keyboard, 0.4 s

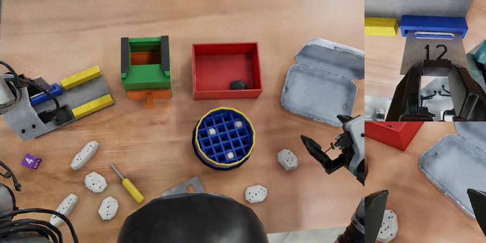R 281 598 139, -38 60 71, 89 2 46, 82. L -321 595 223, -20 89 40, -90 0 -44, 26. Camera 689, 0 97 25, 100 0 0

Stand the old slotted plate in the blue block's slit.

L> f5 x26
